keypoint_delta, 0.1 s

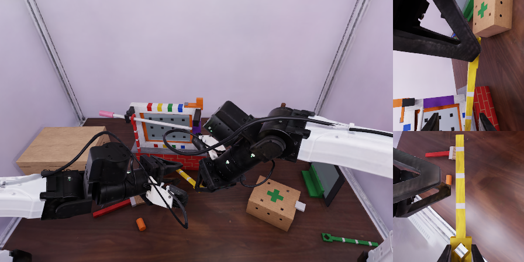R 8 442 328, -54 83 14, 75 40 52, 22. L -57 443 370, 76 36 53, -17 91 -37, 41. Camera 663, -1 64 77, 100 1 0

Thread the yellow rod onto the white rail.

R500500500516509511484491489 L510507507498507498501499501
